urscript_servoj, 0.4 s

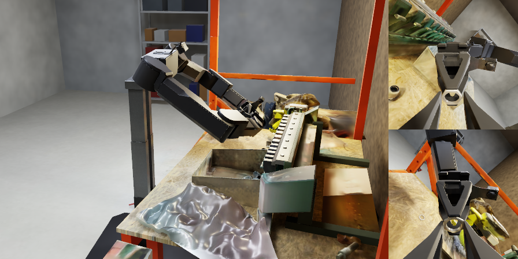R joints -58 13 89 -70 -9 12 -37, 537 157 199, -10 99 0, 71 8 70, 26. L joints 46 -49 -77 67 113 -64 -26, 535 177 201, 10 -99 -1, -71 -8 70, 29. Torso joints 37. Base. Camera 533 -1683 797, -15 93 -34, 99 16 0
servoj([-1.0194, 0.2213, 1.5563, -1.2181, -0.1533, 0.2060, -0.6372]) # right
rq_move(189) # right
servoj([0.8007, -0.8555, -1.3485, 1.1763, 1.9720, -1.1255, -0.4568]) # left
rq_move(181) # left
set_torso([0.037])
set_base([0.000, 0.000, 0.0000])

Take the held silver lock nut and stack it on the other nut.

servoj([-1.0194, 0.2212, 1.5563, -1.2180, -0.1533, 0.2063, -0.6397]) # right
rq_move(148) # right
servoj([0.8002, -0.8554, -1.3481, 1.1763, 1.9718, -1.1226, -0.4563]) # left
rq_move(255) # left
set_base([0.000, 0.000, 0.0004])
